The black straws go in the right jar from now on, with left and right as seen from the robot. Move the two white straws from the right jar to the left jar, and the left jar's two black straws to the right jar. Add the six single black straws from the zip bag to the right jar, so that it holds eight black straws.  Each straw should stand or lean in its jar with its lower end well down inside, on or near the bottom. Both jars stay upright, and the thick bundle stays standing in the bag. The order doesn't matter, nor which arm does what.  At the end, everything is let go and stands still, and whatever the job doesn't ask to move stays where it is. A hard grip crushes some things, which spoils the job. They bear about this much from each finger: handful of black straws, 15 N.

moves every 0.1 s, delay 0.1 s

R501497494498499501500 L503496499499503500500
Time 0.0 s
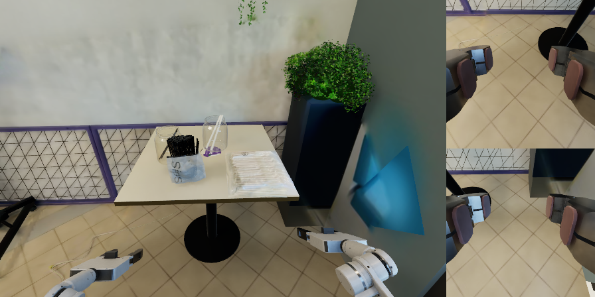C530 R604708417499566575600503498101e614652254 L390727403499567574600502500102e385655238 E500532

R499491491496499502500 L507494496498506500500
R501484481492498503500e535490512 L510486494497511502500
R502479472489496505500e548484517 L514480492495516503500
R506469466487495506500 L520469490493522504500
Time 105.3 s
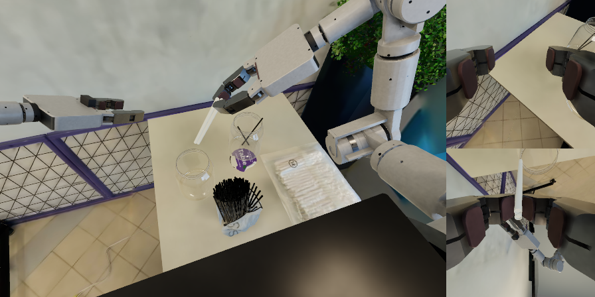C553 R495605368423564495505499400018e602606343 L412633394544558568583502444097e347610250 E481555

R494500474500492499500 L473500500
R497500484500495499500 L483500500500498500500
R499499493 L492500500
L498499500
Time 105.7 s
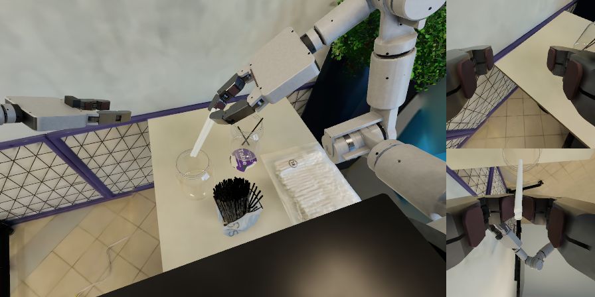C553 R493605358424564487515499401018e600606343 L402633394543559569585501447100e343608247 E481555

hold
hold
R497504500
R495509499
R490519498500499498500
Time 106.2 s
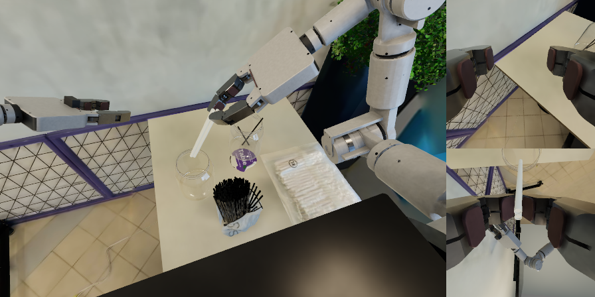C553 R492605358425564487516499401018e599606343 L402633394542559569585501447100e343608247 E481555

R486528497500499497500
R479539495501500495500
R474549494501500494500
R473550493501499494500
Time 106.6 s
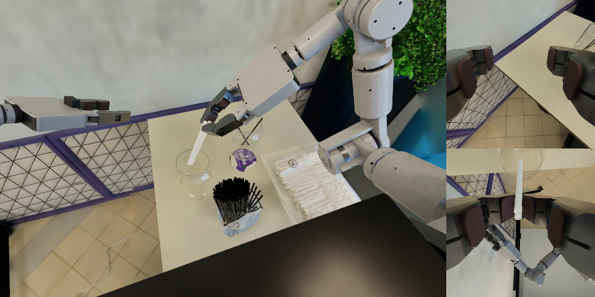C553 R485619357428569488516500401018e596611339 L402633394542559569585501447100e343608247 E481555

R475548493500499495500
R478543493500500495500
R480540494500500495500
R482535495501499495500
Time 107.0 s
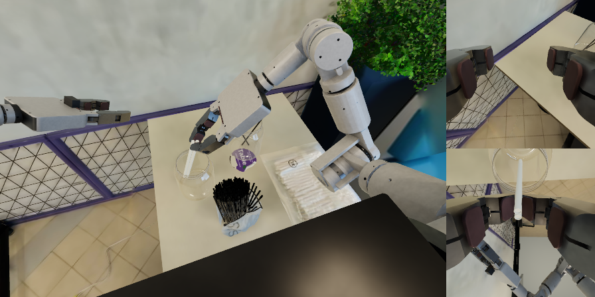C553 R475638355434574488517499401018e591617334 L402633394542559569585501447100e343608247 E481555

R484531496501500496500
R488524496500500497500e488506492
R491519497500500497500e489504494
R493511498
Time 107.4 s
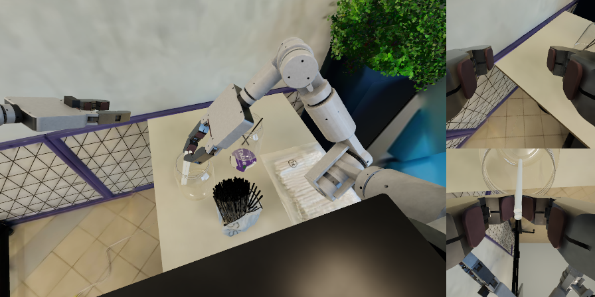C553 R469650354438578489517499401018e587619331 L402633394542559569585501447100e343608247 E481555

R496507498
R499504499
hold
hold
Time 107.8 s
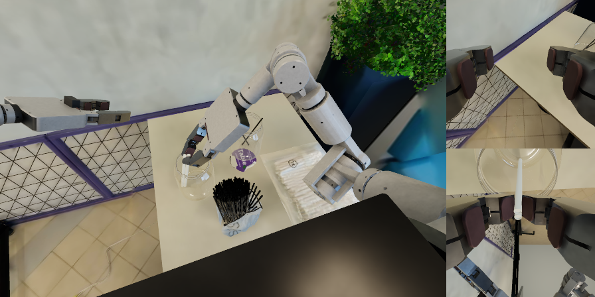C553 R468652353439578489517499401018e585620330 L402633394542559569585501447100e343608247 E481555

hold
hold
R500497500500500499527
R501494500500500499527
R506484502500500501516
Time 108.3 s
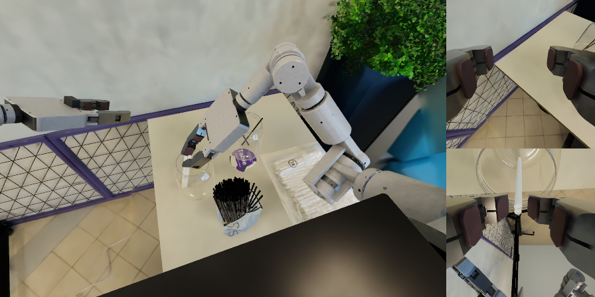C553 R468652353439579489517499401040e585620330 L402633394542559569585501447100e343608247 E481555

R510474503500500503506
R513469504500500504514
R514468503499500505511
R512476503499500505513
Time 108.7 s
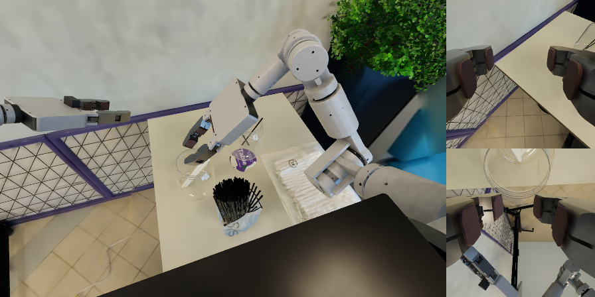C553 R472642353436576488517499402061e587618333 L402633394542559569585501447100e343608247 E481555

R509484503499500504508
R505493502
R502498501
hold
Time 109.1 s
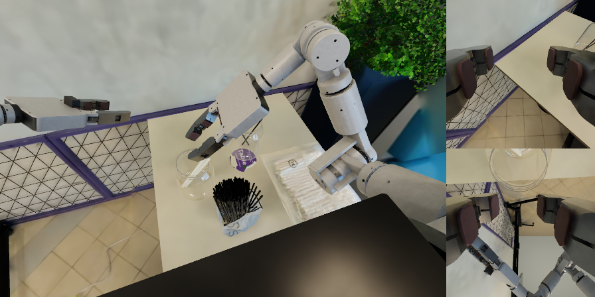C553 R475636355433573487517499401072e590617333 L402633394542559569585501447100e343608247 E481555

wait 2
B496496502
B493493503
B490489505
B487486505
B486486506
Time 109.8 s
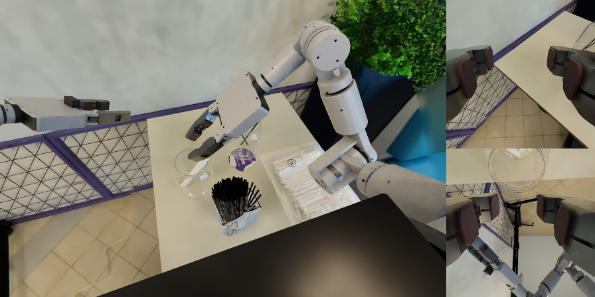C553 R475636354433573487517499402072e590617333 L402633393542559569585501447100e344608247 E481555

B486485506
B486486506
B486486507
B486486507
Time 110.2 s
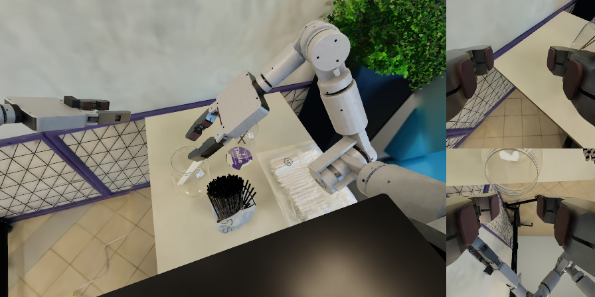C553 R475638358433573488517499401072e590619337 L402635398543559569584501446100e343610251 E481555

B486485507
B487485507
B487485507
B487486507
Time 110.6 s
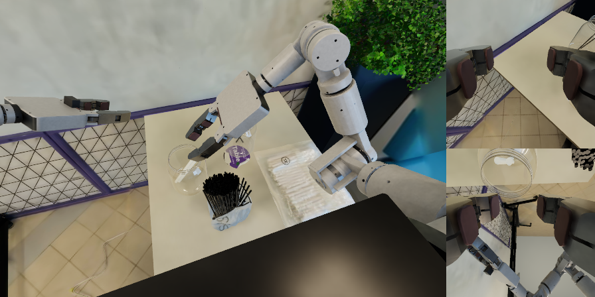C553 R477640353433573487517499401072e592621332 L404637392542559569585501447100e345612246 E481555

B486486507
B486486507
B486486507
B486485507
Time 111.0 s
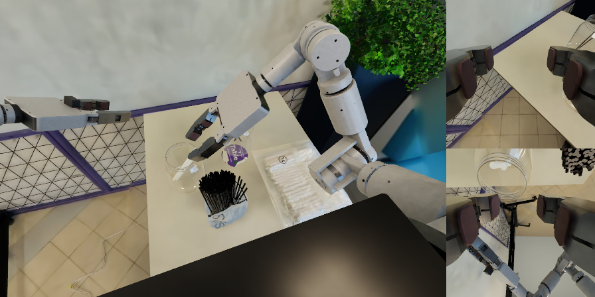C553 R473638358433573487517499401072e588619337 L400635397542559569585501447100e341609250 E481555

B486485507
B486485507
B486486507
B486486507
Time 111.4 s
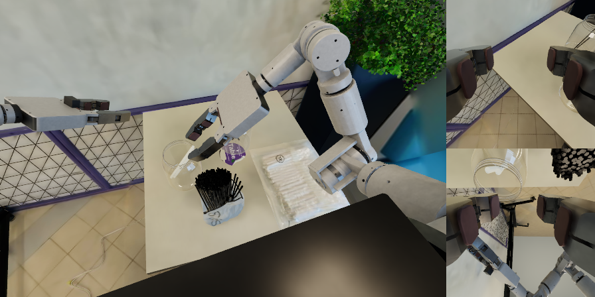C554 R477640354433573487517499401072e592621332 L404637393542559569585501447100e345612246 E481555

B486486507
B487486507
B487486507
B487486507
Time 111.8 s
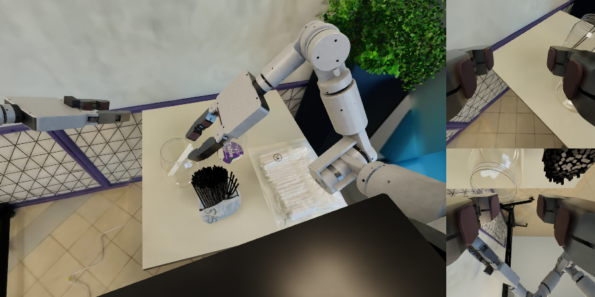C553 R474638356433573488516499401072e589619334 L401635396543559568584501446100e341610250 E481555

B486486507
B486485507
B486485507
B486485507
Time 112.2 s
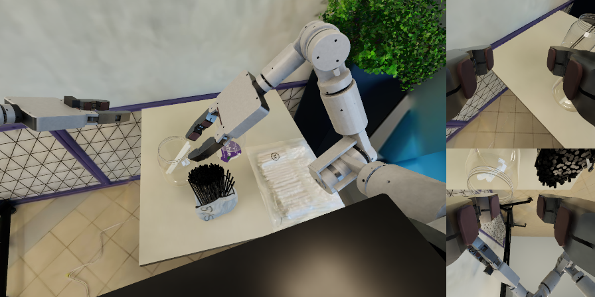C554 R472635352433573487518499402072e588616332 L399632391542559569585501448100e342607244 E481555

B486486507
B486486507
B486486507
B486486507
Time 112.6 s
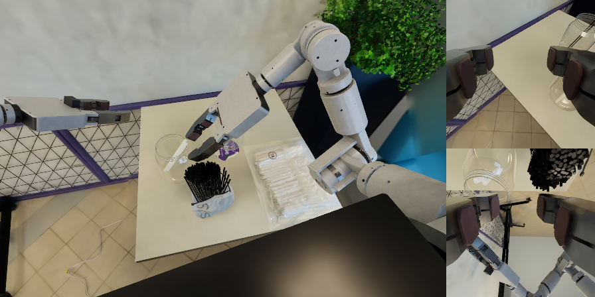C553 R474639357433573488516499401072e589620335 L402636397543559568584501446100e342611251 E481555

B486486507
B487486507
B487485507
B487485508
